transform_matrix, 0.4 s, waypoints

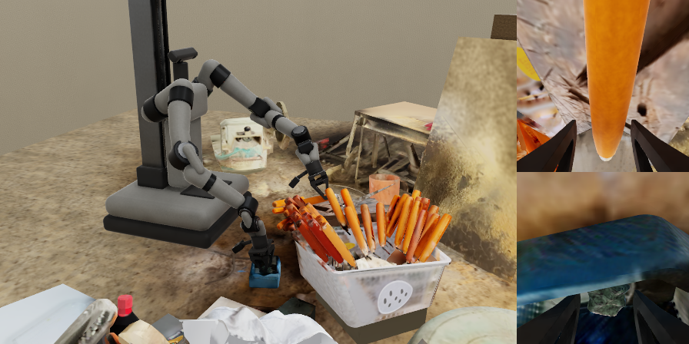R 435 -263 33, 24 0 -97, 1 100 0, 43. L 604 -88 269, 47 -17 -87, -19 94 -29, 45. Camera 897 -1664 941, -31 89 -34, 94 33 0
right matrix: -0.970 0.008 0.244 0.435 0.009 1.000 0.002 -0.263 -0.244 0.004 -0.970 0.033; gripper: 0.043
left matrix: -0.864 -0.189 0.466 0.604 -0.298 0.939 -0.173 -0.088 -0.405 -0.288 -0.868 0.269; gripper: 0.045

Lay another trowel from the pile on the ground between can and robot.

right matrix: -0.971 0.013 0.239 0.427 0.013 1.000 -0.002 -0.261 -0.239 0.001 -0.971 0.082; gripper: 0.044
left matrix: -0.866 -0.189 0.463 0.576 -0.295 0.940 -0.169 -0.063 -0.404 -0.283 -0.870 0.292; gripper: 0.046
